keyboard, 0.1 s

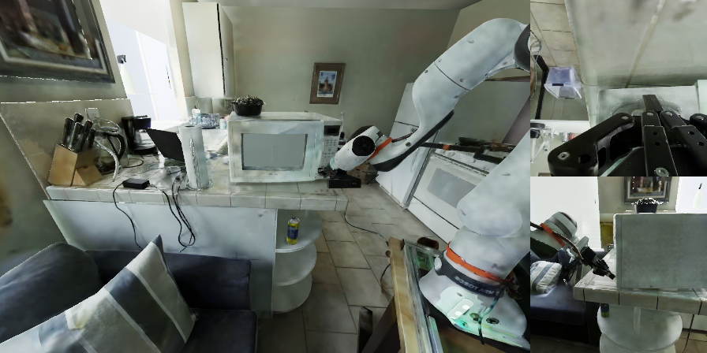R 309 366 821, -2 65 76, -100 0 -3, 0. Camera 727, 1 42 91, 100 -1 0

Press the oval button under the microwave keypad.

> w3 x1
